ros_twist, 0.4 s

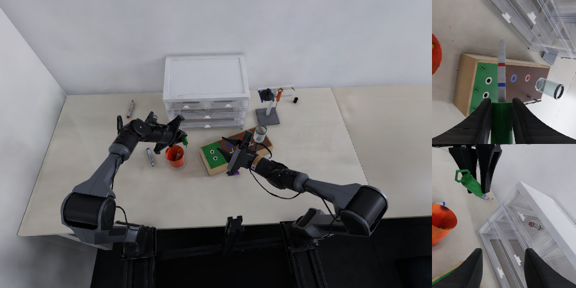R 268 -24 240, 66 73 -20, 66 -43 61, 35. L 321 126 219, 36 -55 -75, 45 -61 66, 18. Camera -159 30 990, 50 -3 -87, -5 -100 1

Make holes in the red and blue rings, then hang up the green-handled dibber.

right_twist: {linear: {x: 0.000, y: 0.000, z: 0.000}, angular: {x: 0.01, y: 0.00, z: 0.00}}
right_gripper: {position: 0.036}
left_twist: {linear: {x: -0.002, y: -0.110, z: 0.001}, angular: {x: -0.18, y: 0.28, z: 0.10}}
left_gripper: {position: 0.012}
